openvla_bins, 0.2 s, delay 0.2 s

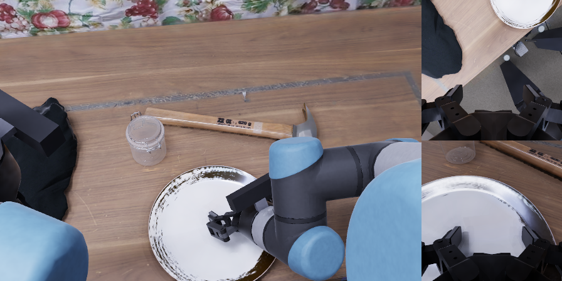R 43 130 851, -37 -9 92, 85 -43 30, 85. L -227 109 509, 0 59 80, 83 45 -33, 85. Camera 793, 0 -57 -82

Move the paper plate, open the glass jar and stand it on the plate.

142 120 133 128 128 128 255 128 128 128 128 128 128 255
